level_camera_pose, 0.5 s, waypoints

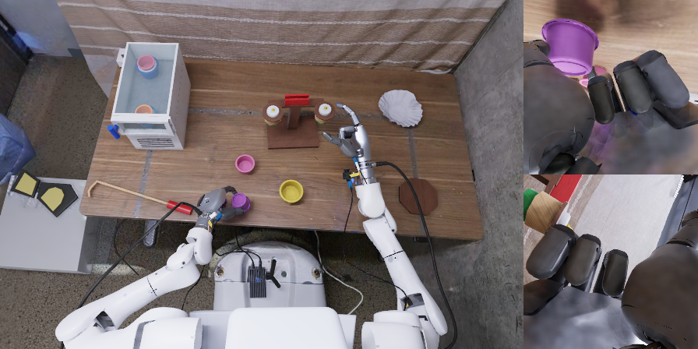R 216 908 536, -90 -15 42, -41 -7 -91, 95, tips -63 -110 232, -68 -224 231, -22 -142 136, 2 -144 130, 17 -149 127. L -70 1157 362, 51 85 10, -46 18 87, 50, tips -76 141 216, -78 203 217, -40 149 120, -16 154 117, 1 158 112. Camera 1221, 1 93 38, 100 -1 0
R554727384410485542459493409095t500500500i500500500m500500500r500500500l500500500 L483789340551585510454518587050t500500500i500500500m500500500r500500500l500500500

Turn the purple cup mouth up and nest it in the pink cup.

R546735371410497544456498410095 L485786342565576500458535584031
